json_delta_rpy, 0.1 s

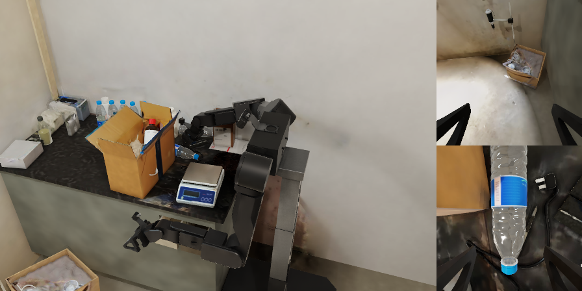R 613 -382 101, 39 6 -92, -18 -97 -14, 80. L 614 274 24, 84 11 -52, 3 -99 -16, 99. Base. Camera -106 1257 1301, 26 -78 -56, -95 -32 0

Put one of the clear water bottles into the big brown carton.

{"right": {"position": {"x": 3.7, "y": -0.6, "z": -2.5}, "rotation": {"roll": -0.2, "pitch": -0.3, "yaw": 0.1}, "grip": 0.81}}
